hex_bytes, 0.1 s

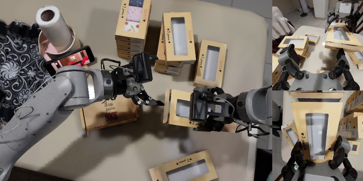R 171 699 119, -61 79 9, 10 -3 99, 107. L 72 661 196, 94 30 17, 15 8 -99, 121. Camera 884, 0 97 25, 100 0 0

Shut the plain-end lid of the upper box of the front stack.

80080080080080080027B7FA7FF819800800800000
